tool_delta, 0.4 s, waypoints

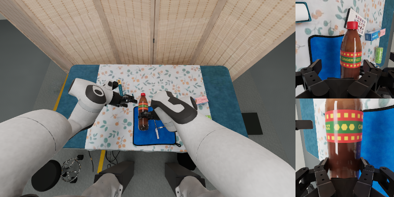R -35 719 175, -70 71 -2, 71 70 2, 58. L -113 677 252, 65 76 3, 76 -65 4, 83. Camera 863, -2 92 39, 100 2 0

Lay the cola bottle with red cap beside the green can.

R487497418483500500460 L591427507538502491482
